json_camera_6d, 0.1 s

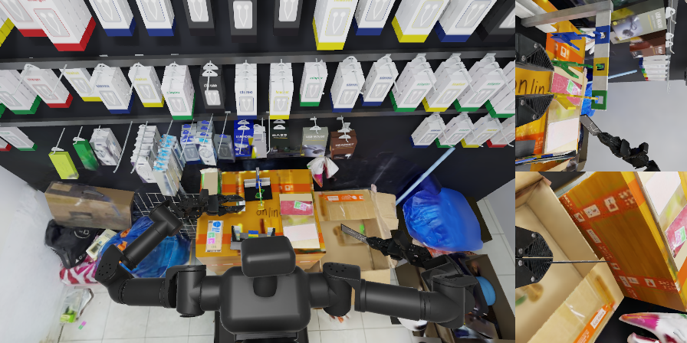R 526 322 1278, -57 -6 82, 62 -68 38, 2. L -71 141 1209, 95 -3 32, 19 86 -47, 30. Camera 1275, 0 -48 -88
{"right": {"position": [0.526, 0.322, 1.278], "rotation": [-0.539, -0.729, -0.423, 0.624, -0.682, 0.381], "gripper": 0.002}, "left": {"position": [-0.071, 0.141, 1.209], "rotation": [0.261, -0.505, -0.822, 0.187, 0.862, -0.471], "gripper": 0.030}}

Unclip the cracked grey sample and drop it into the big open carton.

{"right": {"position": [0.527, 0.326, 1.285], "rotation": [-0.540, -0.733, -0.413, 0.631, -0.677, 0.379], "gripper": 0.000}, "left": {"position": [-0.071, 0.141, 1.209], "rotation": [0.261, -0.505, -0.822, 0.186, 0.862, -0.471], "gripper": 0.031}}
